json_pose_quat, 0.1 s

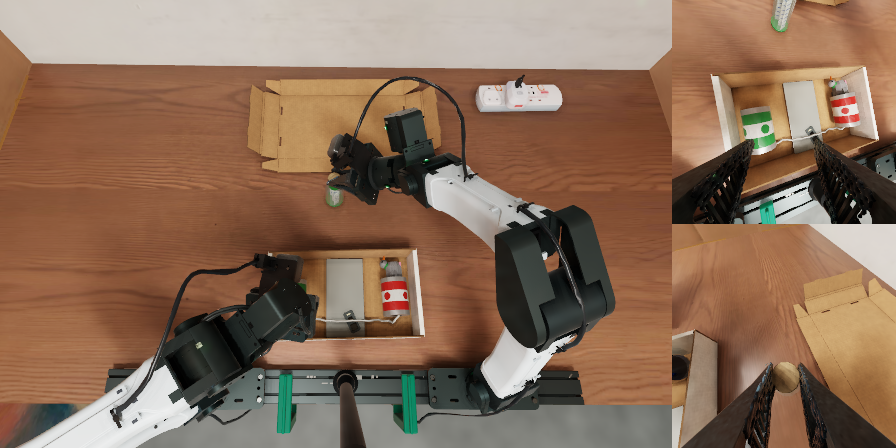R 396 23 112, 19 79 -59, 97 -24 -2, 26. L 151 88 125, 42 -33 -85, -17 -94 28, 66. Camera 65 30 790, 32 -1 -95, 0 -100 1
{"right": {"position": [0.396, 0.023, 0.112], "rotation": [0.285, -0.706, -0.545, -0.352], "gripper": 0.026}, "left": {"position": [0.151, 0.088, 0.125], "rotation": [0.159, 0.960, -0.049, 0.227], "gripper": 0.066}}

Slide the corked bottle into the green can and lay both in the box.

{"right": {"position": [0.395, 0.023, 0.110], "rotation": [0.284, -0.708, -0.544, -0.350], "gripper": 0.015}, "left": {"position": [0.149, 0.091, 0.127], "rotation": [0.144, 0.960, 0.028, 0.238], "gripper": 0.065}}
